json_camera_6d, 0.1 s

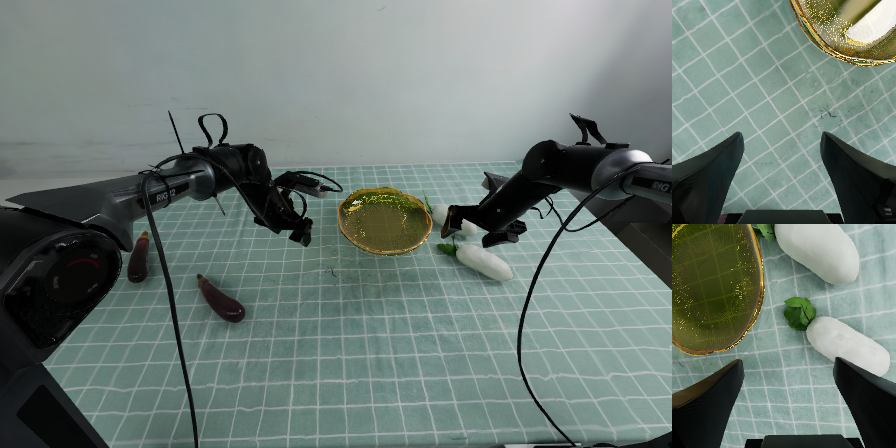R 283 28 566, -18 52 84, 97 23 6, 89. L -98 24 582, 22 54 81, 84 32 -44, 75. Camera 539, -2 -70 -71
{"right": {"position": [0.283, 0.028, 0.566], "rotation": [0.163, -0.824, 0.542, 0.971, 0.231, 0.060], "gripper": 0.089}, "left": {"position": [-0.098, 0.024, 0.582], "rotation": [0.499, -0.778, 0.381, 0.838, 0.322, -0.440], "gripper": 0.075}}

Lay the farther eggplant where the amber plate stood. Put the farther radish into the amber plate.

{"right": {"position": [0.295, 0.025, 0.566], "rotation": [0.009, -0.844, 0.536, 0.986, 0.096, 0.135], "gripper": 0.089}, "left": {"position": [-0.124, 0.050, 0.574], "rotation": [0.691, -0.637, 0.342, 0.701, 0.475, -0.533], "gripper": 0.076}}
